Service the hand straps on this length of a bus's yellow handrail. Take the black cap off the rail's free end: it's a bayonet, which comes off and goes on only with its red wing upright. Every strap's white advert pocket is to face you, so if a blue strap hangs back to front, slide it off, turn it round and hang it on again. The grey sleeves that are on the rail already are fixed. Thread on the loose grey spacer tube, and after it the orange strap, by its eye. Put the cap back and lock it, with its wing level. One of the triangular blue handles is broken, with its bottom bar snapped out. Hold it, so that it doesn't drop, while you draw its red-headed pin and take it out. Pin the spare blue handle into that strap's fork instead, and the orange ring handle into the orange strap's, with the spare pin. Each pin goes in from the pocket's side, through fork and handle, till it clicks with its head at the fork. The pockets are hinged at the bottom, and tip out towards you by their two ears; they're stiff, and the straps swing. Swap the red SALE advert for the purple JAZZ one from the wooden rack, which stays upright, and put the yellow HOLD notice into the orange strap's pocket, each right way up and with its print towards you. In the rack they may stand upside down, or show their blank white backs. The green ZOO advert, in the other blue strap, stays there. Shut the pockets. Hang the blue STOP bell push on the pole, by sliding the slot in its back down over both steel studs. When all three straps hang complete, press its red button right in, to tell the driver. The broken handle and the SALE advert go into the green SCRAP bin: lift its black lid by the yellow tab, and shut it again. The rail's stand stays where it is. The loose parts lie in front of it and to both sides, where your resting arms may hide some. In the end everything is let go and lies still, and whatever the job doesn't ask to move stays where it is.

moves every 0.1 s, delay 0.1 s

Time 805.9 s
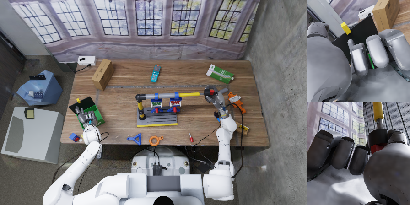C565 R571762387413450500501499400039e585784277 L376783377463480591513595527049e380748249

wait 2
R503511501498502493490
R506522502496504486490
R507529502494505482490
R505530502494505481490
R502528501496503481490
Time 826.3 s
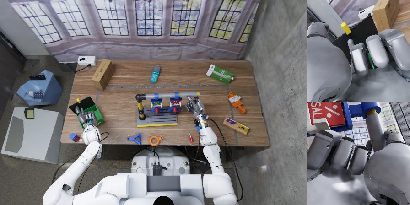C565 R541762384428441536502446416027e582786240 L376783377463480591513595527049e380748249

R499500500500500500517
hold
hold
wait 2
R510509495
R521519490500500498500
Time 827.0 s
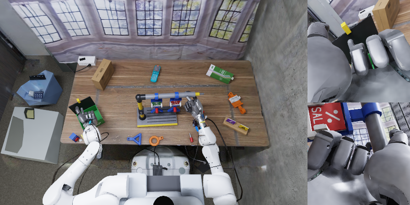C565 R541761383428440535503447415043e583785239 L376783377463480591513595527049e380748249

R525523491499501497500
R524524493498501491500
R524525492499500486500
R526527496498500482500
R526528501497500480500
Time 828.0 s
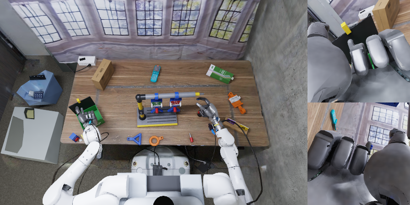C565 R561783382410478538479446419043e599777239 L376783377463480591513595527049e380748249

R521512515497502488500
R522511515498502487507
R525516516497501483507
R521510512498501488500
R521508511498501488506
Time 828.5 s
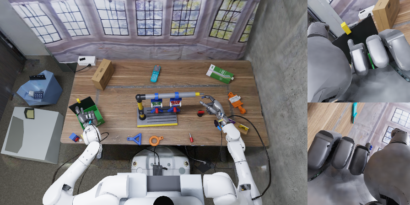C565 R571791389408503539465448422049e607772245 L376783377463480591513595527049e380748249

R524515511496500484506
R531518514495500481508
R533517514495500480506
R520509509497500488500
R519509508497501490506
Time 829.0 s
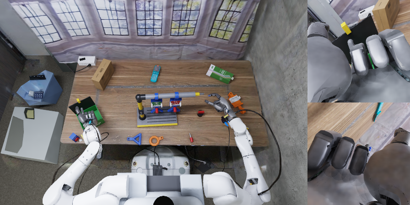C565 R584798395413533538450455426059e614765251 L376783377463480591513595527049e380748249

R525516510495501486505
R524512509496502488500
R524509509497502489506
R528513509495502486506
R525511508496502488500
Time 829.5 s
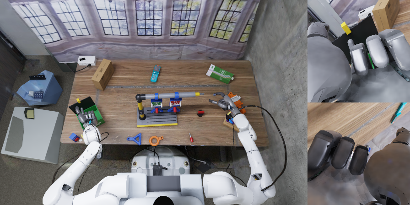C565 R596806398424554536439461431067e619760256 L376783377463480591513595527049e380748249

R525508508497502488506
R530513506495502486506
R527509505496502488500
R526508504496502489506
R530512503495503487506
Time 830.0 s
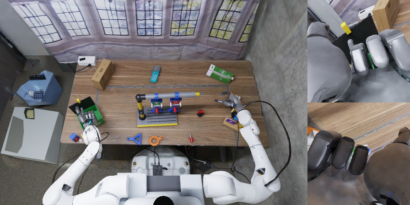C565 R608811400438571533430470435075e622754261 L376783377463480591513595527049e380748249

R529511503495503489500
R529509503495504489505
R533511502495505488505
R531510502495504489500
R531508501495504489500
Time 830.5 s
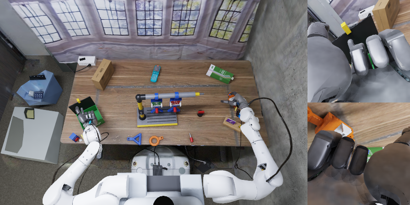C565 R622816401455584530422478442082e624750266 L376783377463480591513595527049e380748249

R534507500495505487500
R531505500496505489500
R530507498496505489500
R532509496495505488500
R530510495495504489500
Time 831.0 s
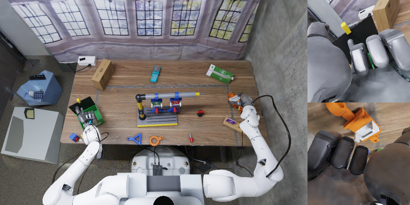C565 R638821400475594525414490450082e624748270 L376783377463480591513595527049e380748249

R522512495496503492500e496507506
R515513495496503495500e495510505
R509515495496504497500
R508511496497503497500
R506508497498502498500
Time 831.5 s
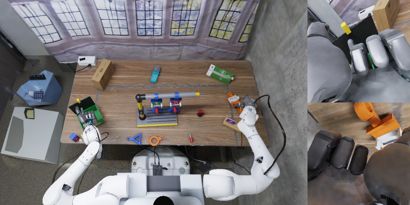C565 R647827397489598518410498456082e622751274 L376783377463480591513595527049e380748249

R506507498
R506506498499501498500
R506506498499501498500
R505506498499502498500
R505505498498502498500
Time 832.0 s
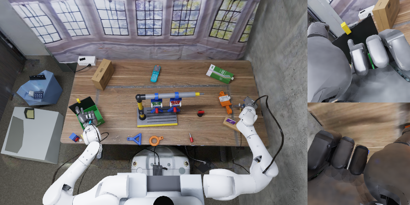C565 R650830396492598516410499457082e622751275 L376783377463480591513595527049e380748249

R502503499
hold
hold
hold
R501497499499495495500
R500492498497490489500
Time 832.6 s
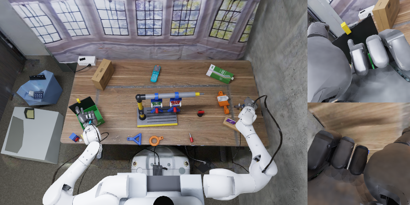C565 R651830395494599515410501457082e621751276 L376783377463480591513595527049e380748249

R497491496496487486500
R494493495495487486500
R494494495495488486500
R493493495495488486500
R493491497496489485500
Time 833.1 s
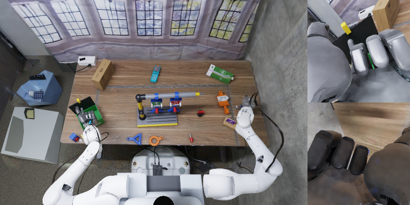C565 R650825394518598508424519438082e624746274 L376783377463480591513595527049e380748249

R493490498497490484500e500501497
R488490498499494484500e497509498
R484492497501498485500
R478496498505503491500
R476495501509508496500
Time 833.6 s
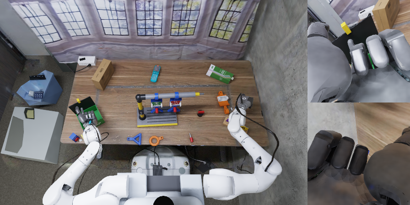C565 R647819393543590509436538433082e623748274 L376783377463480591513595527049e380748249

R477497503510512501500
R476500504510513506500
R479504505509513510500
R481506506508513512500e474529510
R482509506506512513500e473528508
